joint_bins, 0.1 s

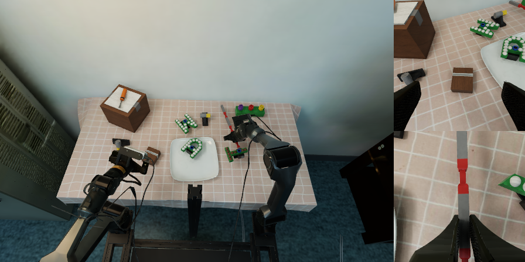R joints 14 105 -62 -3 29 2, 393 -204 61, 36 7 -93, 24 -97 2, 12. L joints -15 33 -23 -1 30 5, 210 237 199, 78 -18 -60, -30 -95 -11, 99. Camera -190 -1 1019, 54 -1 -84, 1 -100 2

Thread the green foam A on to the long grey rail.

129 122 129 125 126 108 0 120 152 110 129 133 126 255
